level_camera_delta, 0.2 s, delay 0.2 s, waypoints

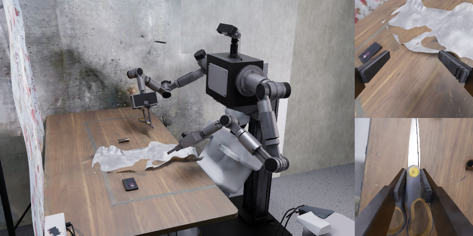R -176 745 1976, 18 94 -30, -88 2 -48, 21. L -16 725 1522, -75 61 27, 48 22 85, 76. Camera 836, 0 34 94, 100 0 0

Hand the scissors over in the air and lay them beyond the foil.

R529489397499500500479 L456484606502540485490
